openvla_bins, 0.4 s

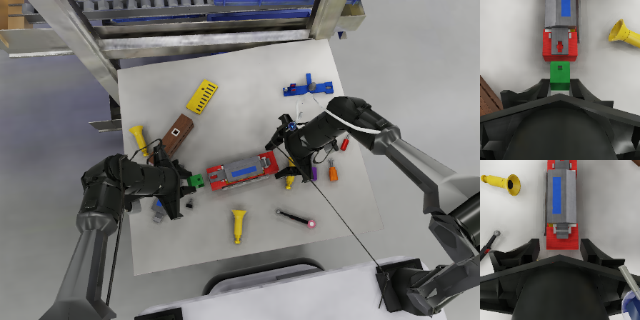R 86 1 736, -51 40 76, -29 -91 29, 62. L -119 52 704, 43 11 89, 29 92 -25, 24. Camera 750, 1 -27 -96

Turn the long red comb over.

126 131 135 128 128 128 186 128 128 128 128 128 128 0
